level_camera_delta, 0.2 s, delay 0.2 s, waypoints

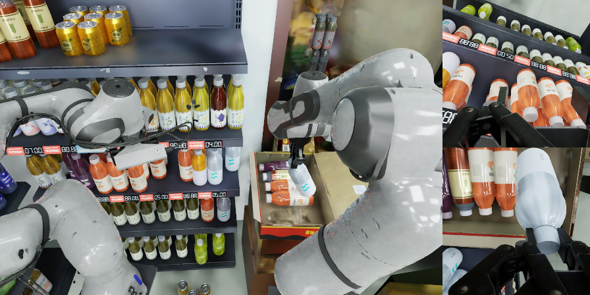R 251 730 721, 2 100 4, -1 4 -100, 29. L -267 682 666, -10 97 24, -92 0 -38, 74. Camera 1022, 0 68 74, 100 0 0

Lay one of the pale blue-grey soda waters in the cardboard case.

R539581487499500502471 L500500500500499500501
